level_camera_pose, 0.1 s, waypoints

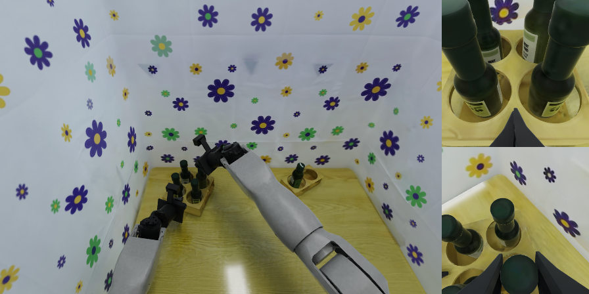R -82 631 600, -61 65 45, 60 1 80, 30. L -153 732 496, 29 46 84, 94 1 -33, 0. Base. Camera 808, 0 67 74, 100 0 0
R479658400439565545560501580030 L462683374529546584594501467000 B500500500

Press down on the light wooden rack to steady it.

R479662400440566545561500579014 L462687372529549582594500467000
